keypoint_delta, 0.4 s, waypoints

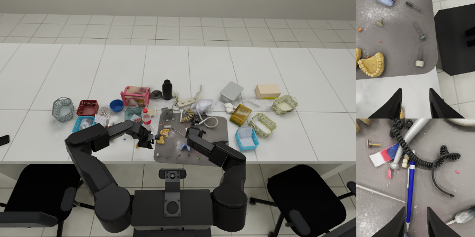R 139 1154 659, 11 93 36, 96 -1 -27, 26. L -133 1099 561, 40 91 -6, -17 1 -99, 34. Camera 1212, 2 82 57, 100 -3 0

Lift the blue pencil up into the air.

R491509511504500504510500494 L500500500499500496500500504
